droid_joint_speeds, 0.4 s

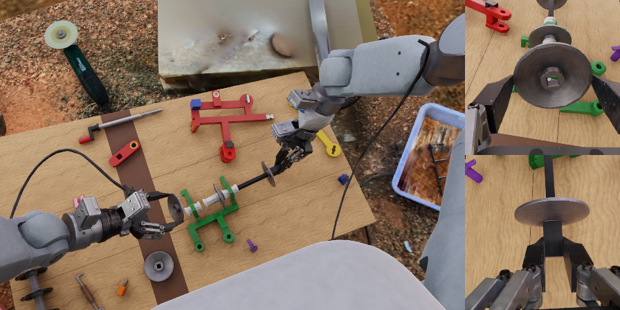R joints 20 49 -113 71 60 12 -50, 353 -209 175, -30 53 -80, 95 7 -30, 17. L joints -27 -48 125 -96 -69 -27 16, 335 64 235, 3 -81 -59, -98 -13 13, 71. Camera 101 9 1213, 30 -11 -95, -35 -94 0

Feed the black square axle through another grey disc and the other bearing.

[0.00, 0.00, 0.00, 0.00, 0.00, 0.00, 0.00, 1.00, 1.00, 0.01, -0.86, 0.71, -0.06, -0.74, 0.57, 0.69]
